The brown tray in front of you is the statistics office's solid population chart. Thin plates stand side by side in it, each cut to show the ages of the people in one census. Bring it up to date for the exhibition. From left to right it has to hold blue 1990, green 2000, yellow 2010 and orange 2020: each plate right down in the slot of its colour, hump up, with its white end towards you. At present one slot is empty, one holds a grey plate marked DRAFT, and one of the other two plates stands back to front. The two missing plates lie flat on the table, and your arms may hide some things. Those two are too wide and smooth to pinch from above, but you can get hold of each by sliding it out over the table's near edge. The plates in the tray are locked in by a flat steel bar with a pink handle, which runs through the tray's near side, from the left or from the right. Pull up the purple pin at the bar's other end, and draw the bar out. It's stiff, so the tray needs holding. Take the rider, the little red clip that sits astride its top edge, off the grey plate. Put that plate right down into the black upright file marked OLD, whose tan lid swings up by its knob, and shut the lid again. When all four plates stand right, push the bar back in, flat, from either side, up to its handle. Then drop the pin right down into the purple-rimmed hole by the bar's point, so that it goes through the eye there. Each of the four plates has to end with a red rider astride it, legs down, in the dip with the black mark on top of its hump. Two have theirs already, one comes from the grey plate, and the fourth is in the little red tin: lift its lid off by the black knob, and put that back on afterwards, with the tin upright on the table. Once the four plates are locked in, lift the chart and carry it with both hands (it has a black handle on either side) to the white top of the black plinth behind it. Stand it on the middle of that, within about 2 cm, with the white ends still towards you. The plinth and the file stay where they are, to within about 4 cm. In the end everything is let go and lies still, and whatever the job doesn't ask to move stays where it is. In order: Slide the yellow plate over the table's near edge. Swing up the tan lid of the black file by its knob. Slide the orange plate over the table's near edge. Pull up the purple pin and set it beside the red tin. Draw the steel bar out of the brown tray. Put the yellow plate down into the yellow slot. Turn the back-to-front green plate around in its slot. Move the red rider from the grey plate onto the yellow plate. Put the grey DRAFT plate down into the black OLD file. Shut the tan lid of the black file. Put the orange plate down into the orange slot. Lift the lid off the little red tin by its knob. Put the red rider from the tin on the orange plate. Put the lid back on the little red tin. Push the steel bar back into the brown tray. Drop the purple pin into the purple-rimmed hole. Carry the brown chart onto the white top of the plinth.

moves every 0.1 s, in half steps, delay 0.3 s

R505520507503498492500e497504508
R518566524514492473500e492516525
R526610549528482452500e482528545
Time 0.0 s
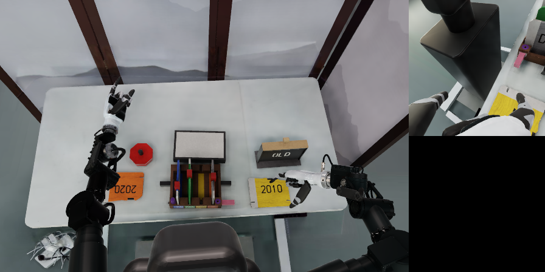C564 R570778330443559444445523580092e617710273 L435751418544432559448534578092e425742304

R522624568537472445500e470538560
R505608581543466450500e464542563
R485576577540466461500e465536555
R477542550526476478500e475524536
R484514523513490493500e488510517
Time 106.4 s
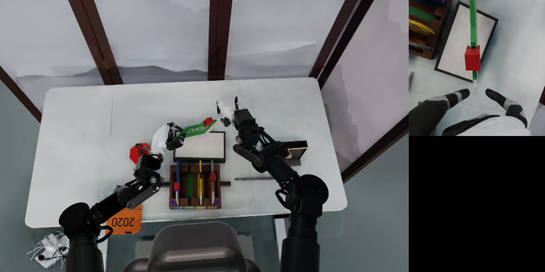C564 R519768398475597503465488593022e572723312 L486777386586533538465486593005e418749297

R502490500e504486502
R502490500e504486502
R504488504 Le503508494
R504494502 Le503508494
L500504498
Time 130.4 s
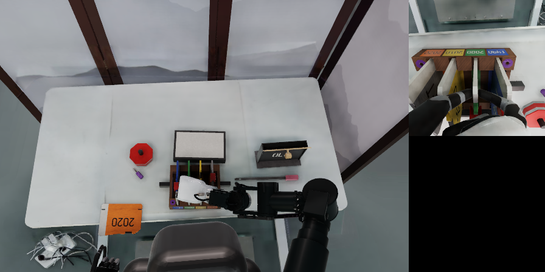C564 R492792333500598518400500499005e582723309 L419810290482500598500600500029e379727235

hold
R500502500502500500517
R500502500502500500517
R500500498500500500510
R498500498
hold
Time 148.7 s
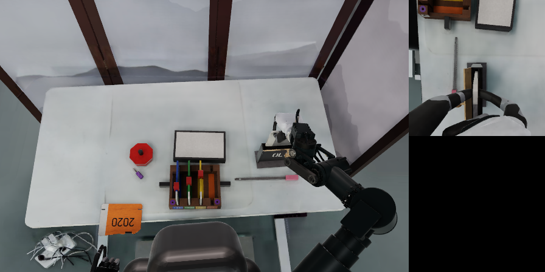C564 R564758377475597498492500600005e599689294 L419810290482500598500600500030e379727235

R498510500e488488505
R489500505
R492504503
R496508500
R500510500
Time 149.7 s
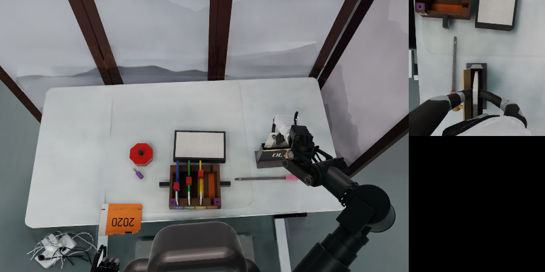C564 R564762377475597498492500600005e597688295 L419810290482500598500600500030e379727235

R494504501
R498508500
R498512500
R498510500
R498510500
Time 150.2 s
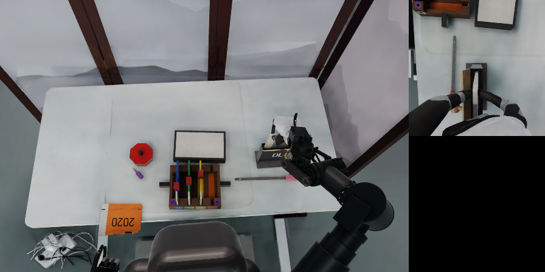C564 R564764377475597498492500600005e596687296 L419810290482500598500600500030e379727235

R498510500
R498510500498498500500e487494507
R498510500e487494507
R493502505
R496506504
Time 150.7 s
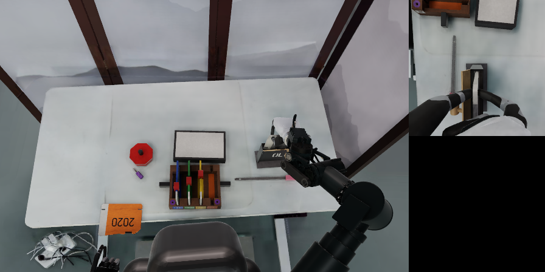C564 R564766377475597497492501600005e595688296 L419810290482500598500600500030e379727235

R498510502498500500500
R498510500
R498510500
R498510500
R498510500
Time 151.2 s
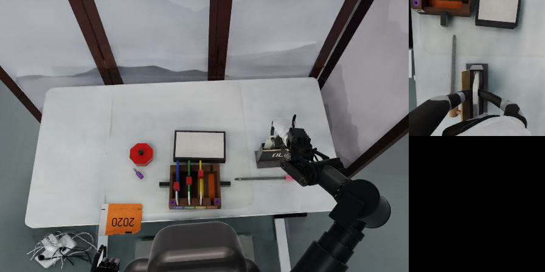C564 R564768377475597497492501600005e594688297 L419810290482500598500600500030e379727235

R498510500
R498510502498498498500
R498512502
R498512500
R500512500498500500500
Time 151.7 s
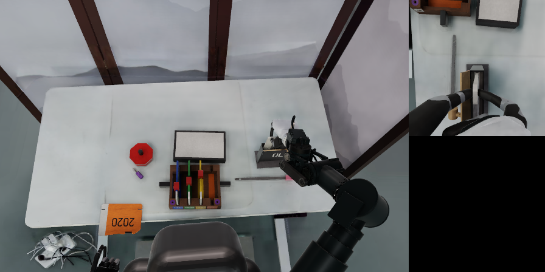C564 R564769377475597496492502600005e594689298 L419810290482500598500600500030e379727235

R500510500
R498510500
R496510500
R498510500
R498510500498498500500
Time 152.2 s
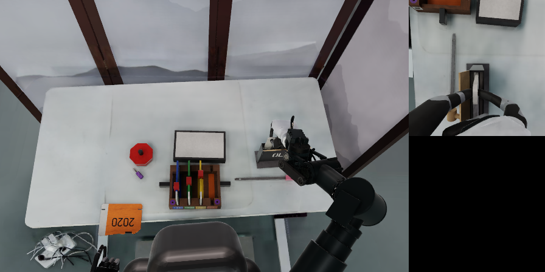C564 R564771377476597495492503600005e593690299 L419810290482500598500600500030e379727235

R498510500e489498507
R498512500
R494506503
R496506504498500500500
R498510502
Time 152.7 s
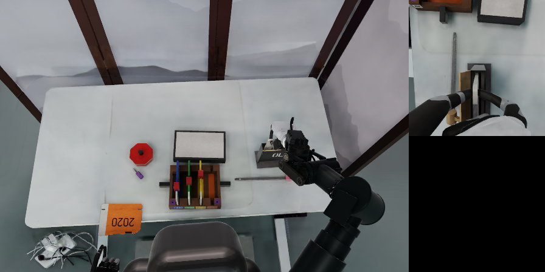C564 R564774377476597494492504600005e592690300 L419810290482500598500600500030e379727235

R498508502
R498510500
R498510500
R498510500
R498510500
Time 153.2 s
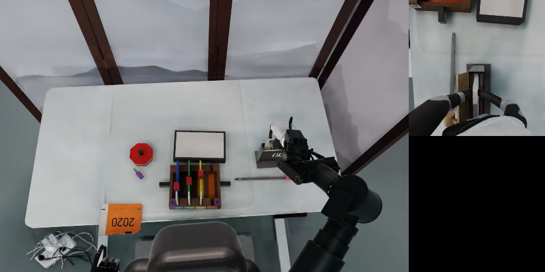C564 R564775378476597493492505600005e591691301 L419810290482500598500600500030e379727235

R498510500
R498512500498498500500
R498510502
R498512500
R498510500
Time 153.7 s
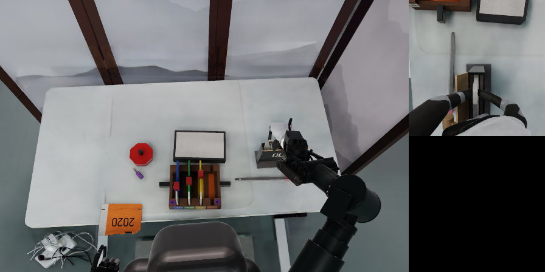C564 R564777378476597493492505600005e591692302 L419810290482500598500600500030e379727235

R498510500498500500500
R498510500
R498512500
R498512500
R498510500
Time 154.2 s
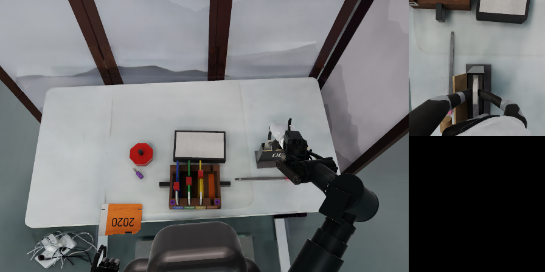C564 R564779378476597492492506599005e590693302 L419810290482500598500600500030e379727235

R498510500498498500500
R498510502
R498508500
R496510498
R498510500
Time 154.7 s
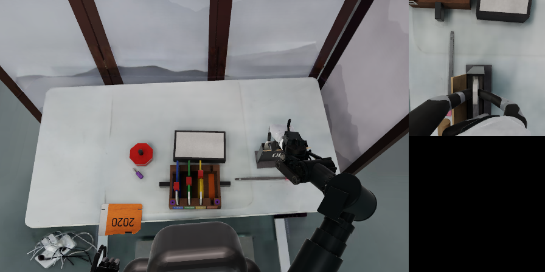C564 R564781378476597491492507599005e590694303 L419810290482500598500600500030e379727235

R498510500
R498510500
R498510500
R498508500
R498508500498500500500
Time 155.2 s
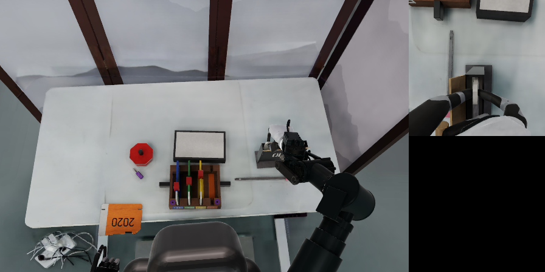C564 R564782378476597491492507599005e589695304 L419810290482500598500600500030e379727235

R498510500
R498510498
R500500500
hold
hold
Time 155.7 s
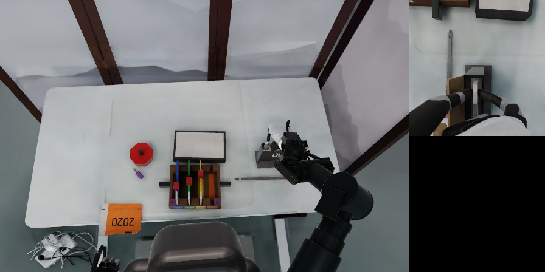C564 R564783379476597491492507599005e589696304 L419810290482500598500600500030e379727235

hold
hold
R500500500502500500514
R500500500502500500509
hold
hold
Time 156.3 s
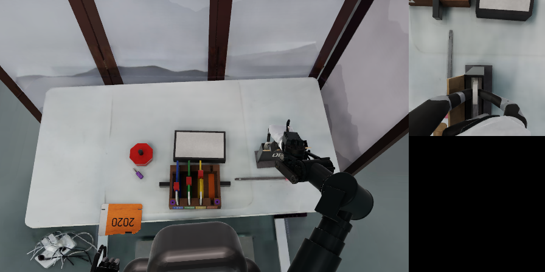C564 R564783379476597491492508599005e589696304 L419810290482500598500600500030e379727235

hold
hold
R500502500500500500506
R500502500500500500506
hold
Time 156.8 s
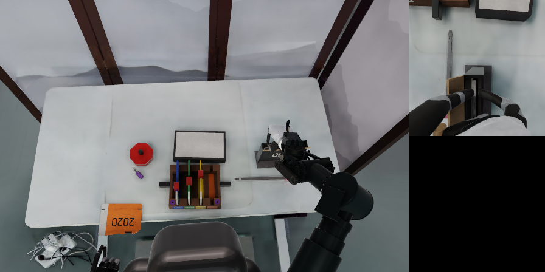C564 R564783379476597491492507599007e589696304 L419810290482500598500600500030e379727235

hold
hold
hold
R504462496502502500540
R509424493502504500540
R532414481516512505522
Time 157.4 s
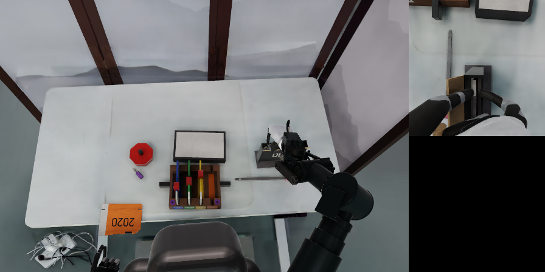C564 R564783379476597491492507599008e590695303 L419810290482500598500600500030e379727235

R551426467525518508505
R541460470515512507500
R515480491506504505500
R502492502
R498496502
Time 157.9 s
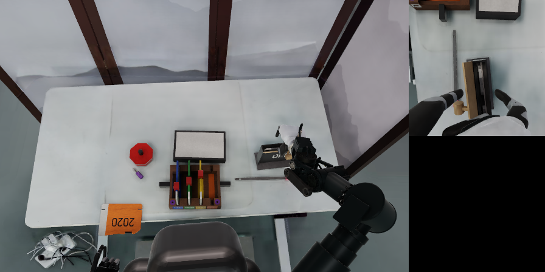C564 R570770373473596502499498600045e597688295 L419810290482500598500600500030e379727235

R500496502
R500496502
R500496502
hold
hold
R504504498504500502500e509508495
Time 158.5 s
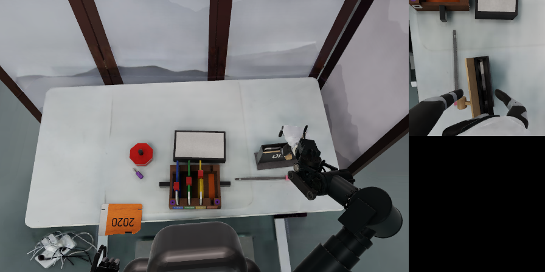C564 R571769372472596503500497600045e600688292 L419810290482500598500600500030e379727235

R517514493513496507500e534528479
R538526481521494512500e558550455
R564530464527496512500e573558430
R577520451529496509500e568552416
R573512444524496504500e552536416
R556508457514500499500e532518441
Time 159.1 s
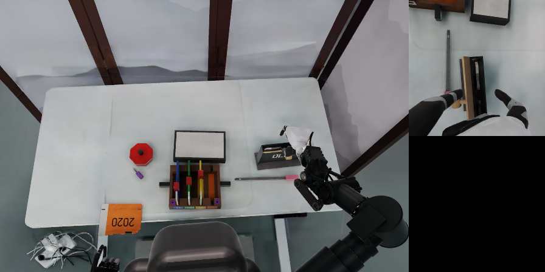C564 R573769372466593516495482598045e606693287 L419810290482500598500600500030e379727235

R530510475e512508473
R507506491
R500504498
R500502498
hold
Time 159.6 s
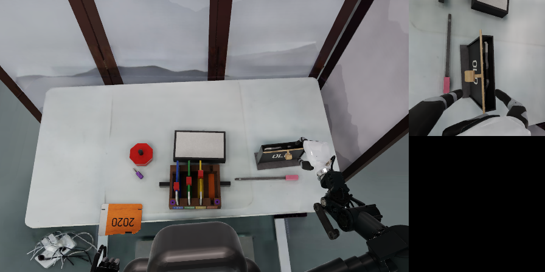C564 R585770364463588529493466594045e615700273 L419810290482500598500600500030e379727235

R496514502
R489524505500498500500
R490520503
R490522501
R489526505500496500500
R492522503
R492522503
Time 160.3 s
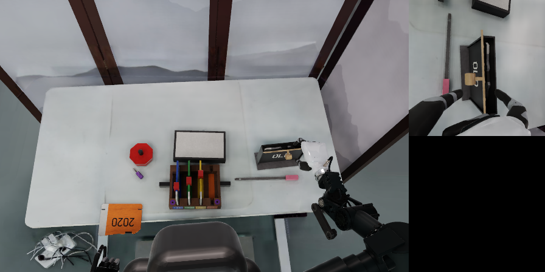C564 R584772365463588529492466594045e615701275 L419810290482500598500600500030e379727235

R489526505e499524510
R490522501e502522504
R497534494494498499500
R494530501
R490518503
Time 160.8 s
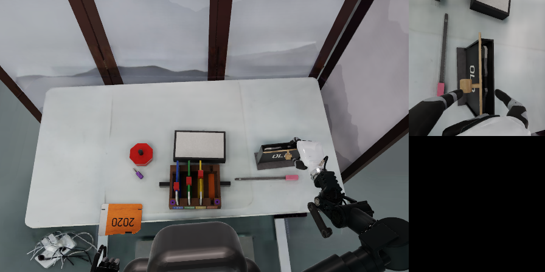C564 R581776367462588530490464593045e614704279 L419810290482500598500600500030e379727235

R490516503
R491518507500498500500
R491508511496498500500e500514502
R493492513492498499500e502504498
R503490508490500499500
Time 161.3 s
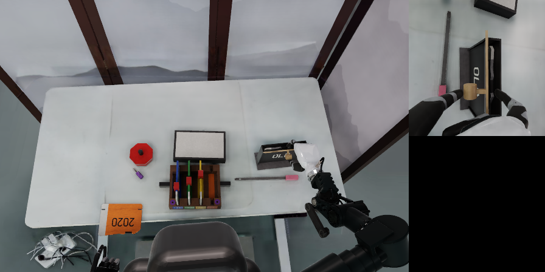C564 R580781367462588528489466593045e613707280 L419810290482500598500600500030e379727235

R505482511492502499500
R501478516494500497500
R501480516494500497500
R498482518494502499500
R496484520494500499500
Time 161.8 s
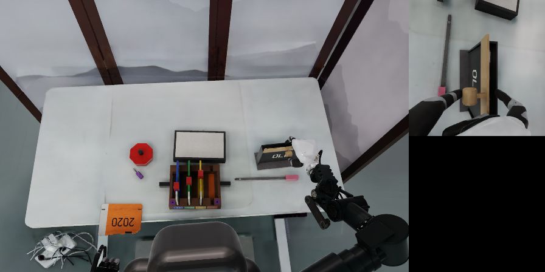C564 R579780370462590521488473595045e613707281 L419810290482500598500600500030e379727235

R494486522492500499500
R494488522494500499500
R493492515
R495496512496498500500
R495496514494500499500
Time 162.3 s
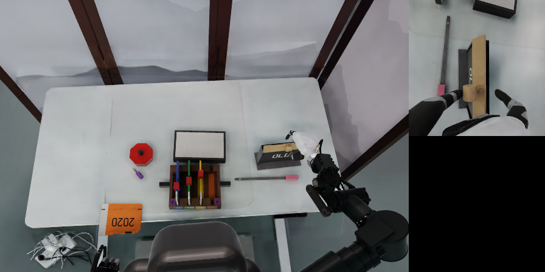C564 R579777374463592515489480597045e612705283 L419810290482500598500600500030e379727235

R495494516
R495496514496500500500
R497500512
R493496513496498500500
R493498511
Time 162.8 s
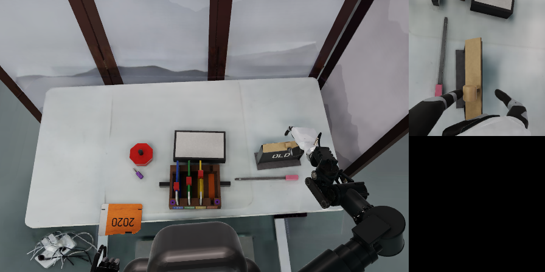C564 R579776377464593512489483598045e610705286 L419810290482500598500600500030e379727235

R495498512498498500500
R495500510
R495500510496500500500
R493500509
R493500509498500500500
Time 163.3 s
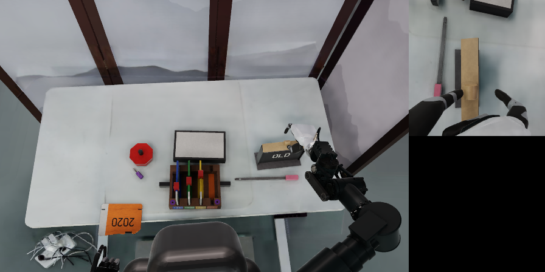C564 R579776379464593508488487598045e608705288 L419810290482500598500600500030e379727235

R495502508496500500500
R497502510
R495500510498498500500
R493502509496498500500
R495502510
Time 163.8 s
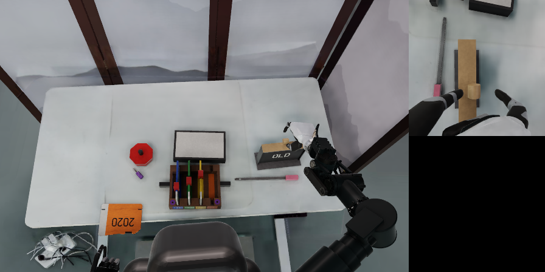C564 R578776381465593505489490599045e607706290 L419810290482500598500600500030e379727235

R495500506
R496500502
hold
hold
hold
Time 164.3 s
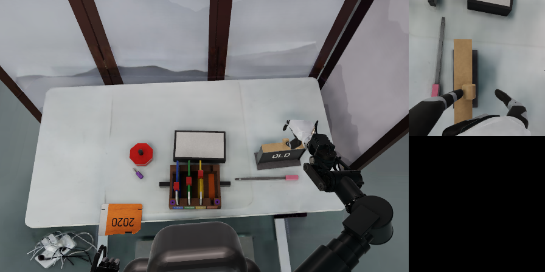C564 R578777382465593504488492599045e605706292 L419810290482500598500600500030e379727235

R498466500
R500430500
R504440504
R506474505
hold
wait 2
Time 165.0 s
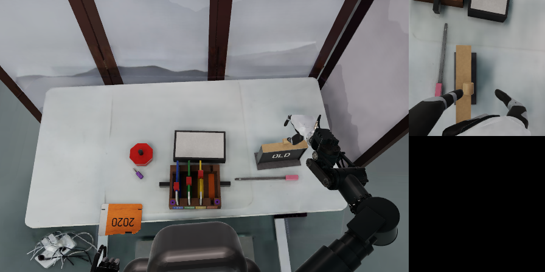C564 R577768383465593503487492599045e606702291 L419810290482500598500600500030e379728235

L496516522
L493530537
L494530546
L497520534
L497512530
L497510528
L498508526
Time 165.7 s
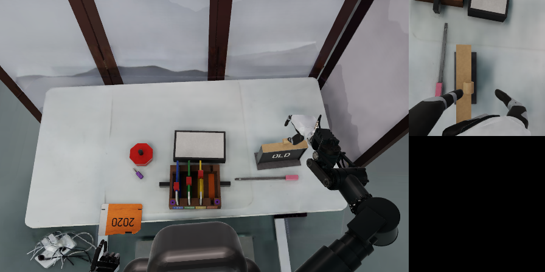C564 R578768382465593503488492599045e606702290 L417815296482501598499600499030e380731236

L498506520
L499502512
L499500512
L497500516e503504494
L496500518e503504494
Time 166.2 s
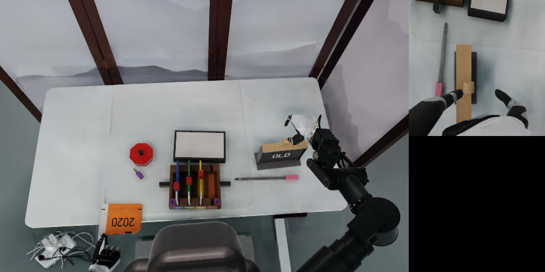C564 R578768382465593503488492599045e606702290 L417818301482500598500600499030e380734238

L497504510
L499502508
L499498506
hold
hold
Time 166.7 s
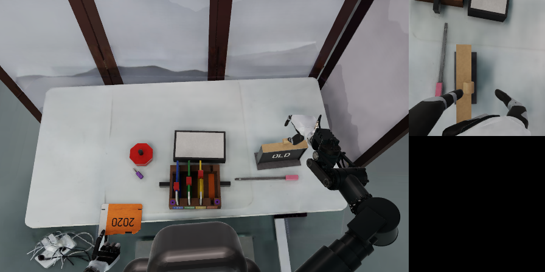C564 R578768382465593503488492599045e606702290 L416818304482500598500600499030e381735238

hold
L500500502500500498480
L500500502500500498480
L498500502502500500490
hold
hold
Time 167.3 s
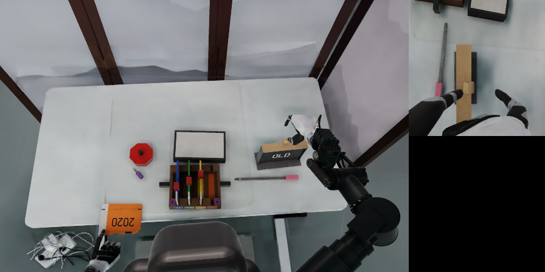C564 R578768382465593503488492599045e606702290 L416818305482501598500600499019e381735238

hold
L502500500500500500488
L502500500500500500488
hold
hold
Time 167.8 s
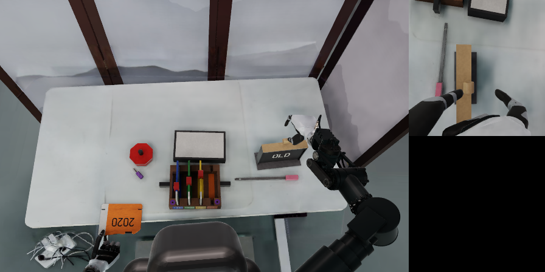C564 R578768382465593503488492599045e606702290 L416818305482500598500600500009e381735238

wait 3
L500490500
L500482500
L496456500
L496434500
L496454500
L494484497
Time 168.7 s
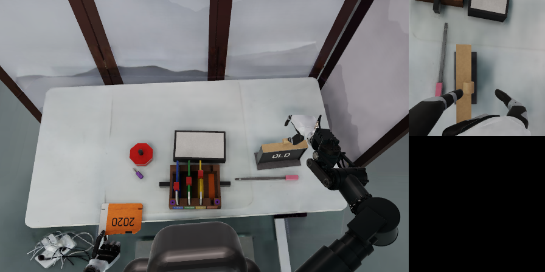C564 R578768382465593503488492599045e606702290 L417815305482500598500600500005e380733238

L496500500
hold
hold
hold
hold
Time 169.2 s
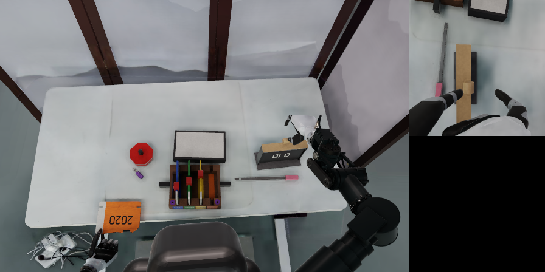C564 R578768382465593503488492599045e606702290 L416808305482500598500600500005e378727239

L500496504e500498502
L507490515506504501500e500502504
L518480528514510501500e501506506
L528470543520516502500e501512508
L537460554526520502500e503516512
L545450560532522503500e503520516
L556440565536526503500e504524520
L566430566540530506500e506526523
